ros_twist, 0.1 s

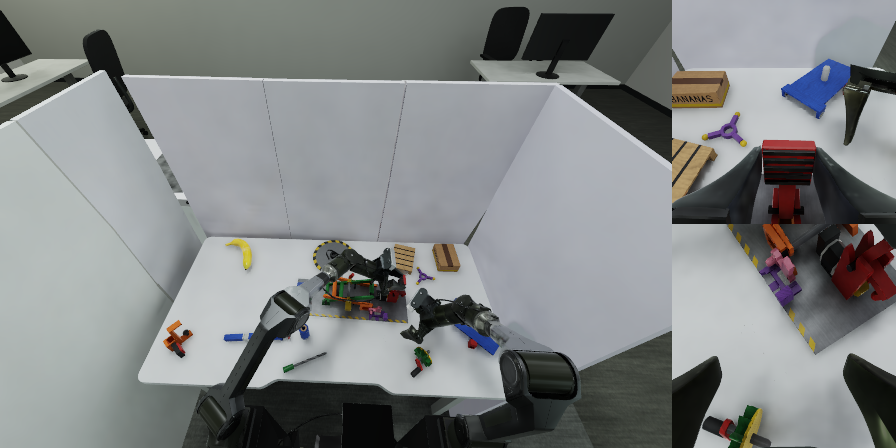R 283 -204 89, 19 45 -87, 83 -55 -10, 99. L 406 -176 131, -1 -87 -49, -100 1 0, 40. Camera -95 19 944, 68 4 -73, 5 -100 0

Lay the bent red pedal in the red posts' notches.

right_twist: {linear: {x: 0.000, y: 0.000, z: 0.000}, angular: {x: 0.00, y: 0.00, z: 0.00}}
right_gripper: {position: 0.099}
left_twist: {linear: {x: 0.002, y: 0.005, z: -0.005}, angular: {x: 0.01, y: 0.03, z: 0.07}}
left_gripper: {position: 0.053}
